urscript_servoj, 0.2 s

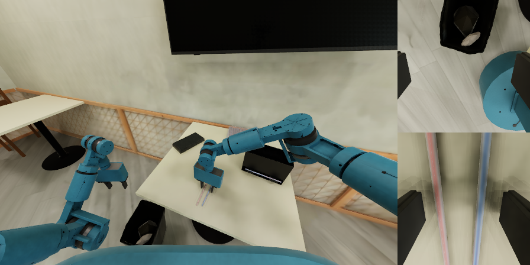R joints -11 103 144 61 97 -56 -79, 480 -44 18, 1 0 -100, -43 -90 0, 52. L joints -118 -87 106 -109 -13 133 -23, 466 424 52, 1 0 -100, 2 -100 0, 72. Torso joints 174. Base. Camera 57 0 684, 82 1 -58, 1 -100 0
servoj([-0.1975, 1.8006, 2.5132, 1.0586, 1.6844, -0.9689, -1.3810]) # right
rq_move(71) # right
servoj([-2.0552, -1.5214, 1.8430, -1.8970, -0.2325, 2.3290, -0.4052]) # left
rq_move(0) # left
set_torso([0.174])
set_base([0.000, 0.000, 0.0000])

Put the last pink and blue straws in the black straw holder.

servoj([-0.2016, 1.8017, 2.5118, 1.0552, 1.6829, -0.9674, -1.3810]) # right
